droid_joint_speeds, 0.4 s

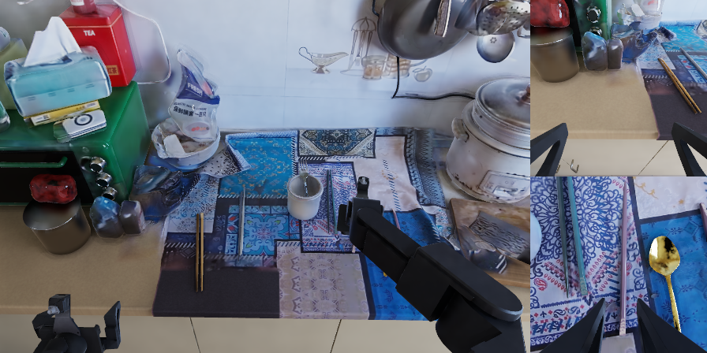R joints -62 26 73 -60 -73 -42 52, 635 -249 49, 44 -10 -89, -17 -98 2, 30. L joints -14 -17 16 123 24 -4 -44, 369 322 126, 94 -1 -35, 0 -100 2, 99. Camera -2 -21 872, 70 1 -71, 1 -100 1

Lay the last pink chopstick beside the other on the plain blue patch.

[0.10, -0.01, -0.03, 0.06, -0.01, 0.02, -0.09, 0.69, 0.00, 0.00, 0.00, 0.00, 0.00, 0.00, 0.00, 0.01]
